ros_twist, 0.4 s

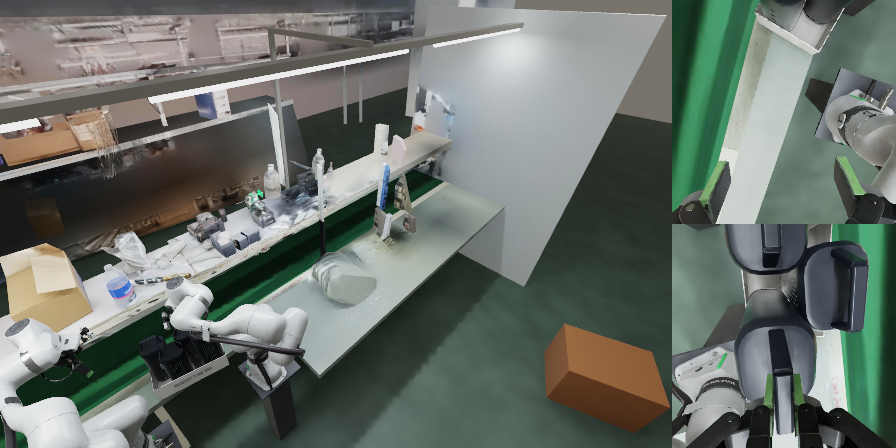R 167 -120 361, 12 -6 -99, 97 -19 13, 18. L 228 303 424, 4 -13 -99, -94 -34 0, 91. Camera -933 38 1635, 58 -55 -60, -69 -72 0

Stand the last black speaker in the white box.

right_twist: {linear: {x: 0.000, y: 0.000, z: -0.045}, angular: {x: -0.02, y: 0.03, z: 0.00}}
right_gripper: {position: 0.000}
left_twist: {linear: {x: 0.000, y: 0.000, z: 0.000}, angular: {x: 0.00, y: 0.00, z: 0.00}}
left_gripper: {position: 0.091}
